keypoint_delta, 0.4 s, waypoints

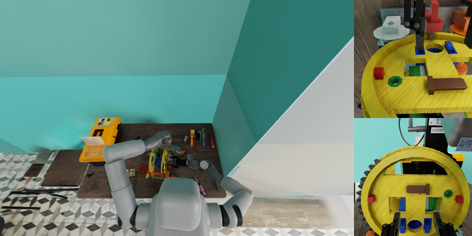R -63 1035 413, -99 -3 14, 14 0 99, 52. L -159 1008 462, -27 96 2, -12 -2 -99, 18. Camera 1192, -1 77 64, 100 1 0

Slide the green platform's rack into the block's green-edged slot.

R500500500499500496501501505 L500500498502500517497500481
